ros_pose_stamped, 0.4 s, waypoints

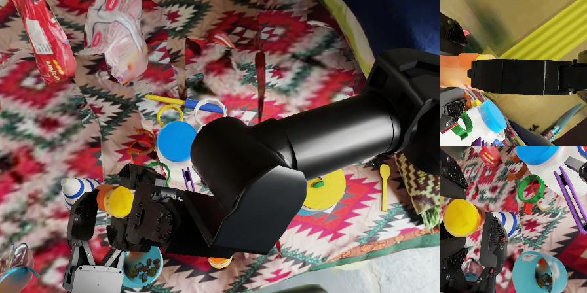R 334 134 230, 43 49 -76, -88 41 -24, 51. L 353 155 197, 93 -36 11, -22 -76 -61, 39. Camera 158 6 865, 34 -8 -94, -23 -97 0
right_pose: {position: {x: 0.3340, y: 0.1339, z: 0.2297}, orientation: {x: -0.538, y: 0.769, z: 0.082, w: 0.336}}
right_gripper: {position: 0.0510}
left_pose: {position: {x: 0.3533, y: 0.1546, z: 0.1969}, orientation: {x: -0.580, y: 0.329, z: -0.738, w: 0.106}}
left_gripper: {position: 0.0394}

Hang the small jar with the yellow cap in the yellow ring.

right_pose: {position: {x: 0.3340, y: 0.1338, z: 0.2295}, orientation: {x: -0.379, y: 0.859, z: 0.146, w: 0.313}}
right_gripper: {position: 0.0091}
left_pose: {position: {x: 0.3523, y: 0.1533, z: 0.1997}, orientation: {x: -0.577, y: 0.328, z: -0.741, w: 0.103}}
left_gripper: {position: 0.0000}
